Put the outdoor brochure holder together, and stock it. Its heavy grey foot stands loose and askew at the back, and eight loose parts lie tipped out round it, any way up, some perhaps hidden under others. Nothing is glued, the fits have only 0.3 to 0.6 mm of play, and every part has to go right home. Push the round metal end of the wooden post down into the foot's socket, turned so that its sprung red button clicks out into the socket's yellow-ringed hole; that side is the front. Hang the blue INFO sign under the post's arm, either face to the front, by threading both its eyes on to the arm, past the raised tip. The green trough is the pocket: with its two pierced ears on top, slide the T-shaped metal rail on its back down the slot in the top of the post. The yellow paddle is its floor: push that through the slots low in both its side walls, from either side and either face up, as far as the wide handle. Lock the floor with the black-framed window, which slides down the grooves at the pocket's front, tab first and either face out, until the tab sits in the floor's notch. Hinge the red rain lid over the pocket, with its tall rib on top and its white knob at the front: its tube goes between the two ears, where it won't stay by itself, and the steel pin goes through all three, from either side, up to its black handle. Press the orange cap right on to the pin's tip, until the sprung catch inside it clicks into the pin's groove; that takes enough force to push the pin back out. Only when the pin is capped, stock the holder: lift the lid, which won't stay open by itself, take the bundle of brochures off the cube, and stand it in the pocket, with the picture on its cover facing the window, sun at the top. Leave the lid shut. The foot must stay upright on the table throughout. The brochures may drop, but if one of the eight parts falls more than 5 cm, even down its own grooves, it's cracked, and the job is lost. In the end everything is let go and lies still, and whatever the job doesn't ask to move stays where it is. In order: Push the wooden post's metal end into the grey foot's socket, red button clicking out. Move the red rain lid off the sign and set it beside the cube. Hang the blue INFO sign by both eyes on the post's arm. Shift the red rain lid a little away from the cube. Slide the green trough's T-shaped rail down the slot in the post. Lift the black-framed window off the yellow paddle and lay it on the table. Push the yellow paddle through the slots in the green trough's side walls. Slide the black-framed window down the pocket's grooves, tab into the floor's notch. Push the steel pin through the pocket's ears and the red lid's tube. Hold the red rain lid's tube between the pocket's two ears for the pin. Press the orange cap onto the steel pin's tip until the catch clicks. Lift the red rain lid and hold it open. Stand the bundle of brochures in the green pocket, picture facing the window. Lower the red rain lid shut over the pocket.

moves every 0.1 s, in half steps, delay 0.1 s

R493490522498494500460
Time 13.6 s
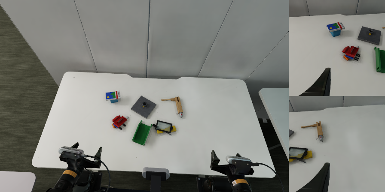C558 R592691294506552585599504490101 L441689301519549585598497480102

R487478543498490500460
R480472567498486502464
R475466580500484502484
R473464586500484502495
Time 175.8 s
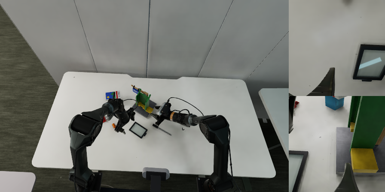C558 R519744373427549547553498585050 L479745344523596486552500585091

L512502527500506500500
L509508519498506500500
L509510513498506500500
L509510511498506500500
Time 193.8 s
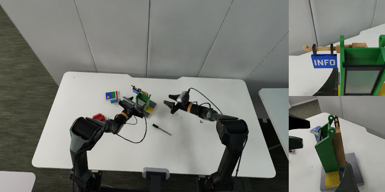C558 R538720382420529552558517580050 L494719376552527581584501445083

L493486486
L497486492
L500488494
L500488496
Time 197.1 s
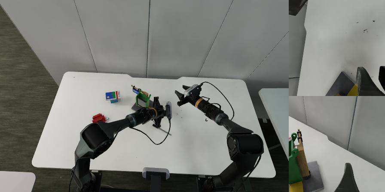C558 R554701387444532577580495560050 L530720362548574548505553415020

L501572458491522545500
L497572458491524545500
L491570458491524545500
L489564461491522543500
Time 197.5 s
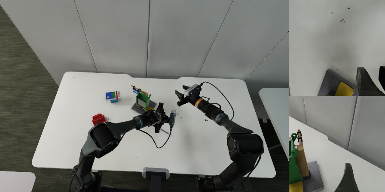C558 R554701387444532577580495560050 L530730355535585539482547414020

L490546471492516531500
L490540475494514526500
L490536477494512524500
L490534477494512524500
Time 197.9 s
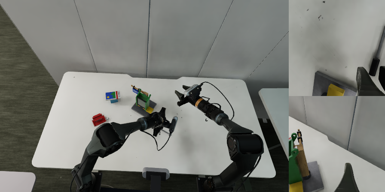C558 R554701387444532577580495560050 L529737351524591534466541415020

L491532479493510522500
L493526484495508516500
L493522486495506514500
L493522486495506514500
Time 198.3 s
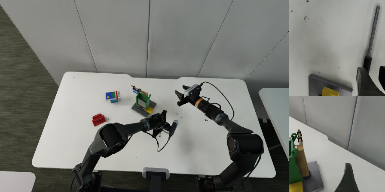C558 R554701387444532577580495560050 L528740349518594531457535417020

L491522485495506516500
L493522484495506514500
L493520486497506512500
L493518488497504510500
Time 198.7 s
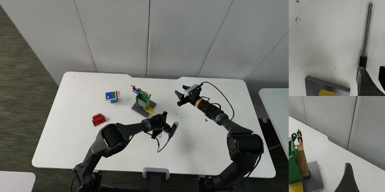C558 R554701387444532577580495560050 L527742347514595529453532418020

L495514490497502508500
L496514492497500508500
L496512494496500506500
L498510494
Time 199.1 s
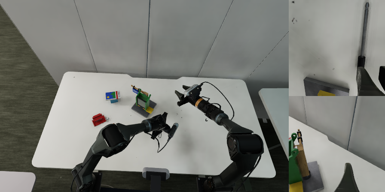C558 R554701387444532577580495560050 L527743347512595529451531418020

L498510494
L498508494
L500506496
hold
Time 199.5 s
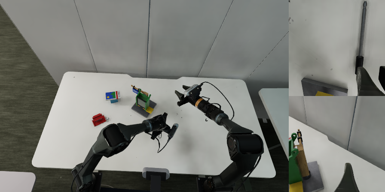C558 R554701387444532577580495560050 L526744346510596528451529418020

hold
hold
hold
L503528508
L509556517
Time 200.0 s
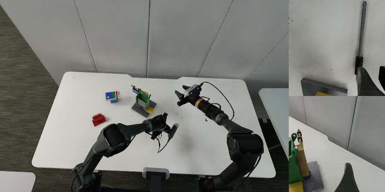C558 R554701387444532577580495560050 L527744346510596527450529418020

L509554519
L507550522
L508544524504498496500
L508538524504498496500
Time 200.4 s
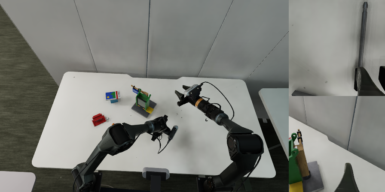C558 R554701387444532577580495560050 L528754347509596526449527418020

L507532522504498496500
L505518518
L505506514
L503500512
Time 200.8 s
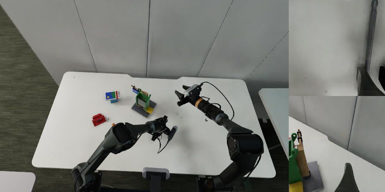C558 R554701387444532577580495560050 L528759349509596527449528418020

L501500510
L501500508502498498479
L501500508502498498479
L500500506502498498493
